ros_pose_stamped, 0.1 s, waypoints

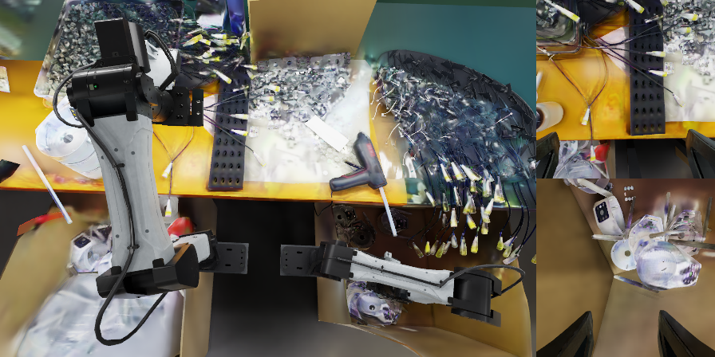R -56 -396 -285, 0 1 -100, -34 -94 -1, 49. L 271 189 305, 45 -1 -89, 0 -100 1, 98. Camera -39 -12 829, 31 1 -95, 4 -100 0
right_pose: {position: {x: -0.0556, y: -0.3965, z: -0.2850}, orientation: {x: -0.985, y: 0.171, z: 0.001, w: 0.006}}
right_gripper: {position: 0.0490}
left_pose: {position: {x: 0.2709, y: 0.1894, z: 0.3052}, orientation: {x: 0.973, y: 0.003, z: 0.231, w: 0.003}}
left_gripper: {position: 0.0981}

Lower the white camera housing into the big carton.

right_pose: {position: {x: -0.0557, y: -0.3971, z: -0.2651}, orientation: {x: -0.986, y: 0.164, z: 0.001, w: 0.004}}
right_gripper: {position: 0.0503}
left_pose: {position: {x: 0.2710, y: 0.1894, z: 0.3055}, orientation: {x: 0.973, y: 0.003, z: 0.231, w: 0.004}}
left_gripper: {position: 0.0982}
